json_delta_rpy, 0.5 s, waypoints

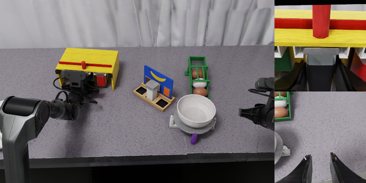R 232 -351 186, 73 -14 -66, -18 -98 0, 23. L 544 203 43, 98 -12 -15, -13 -99 0, 42. Camera -251 0 726, 72 0 -69, 0 -100 0

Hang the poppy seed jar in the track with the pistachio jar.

{"right": {"position": {"x": 0.1, "y": 0.0, "z": -0.1}, "grip": 0.24}, "left": {"position": {"x": -7.9, "y": -0.9, "z": -1.7}, "grip": 0.00}}
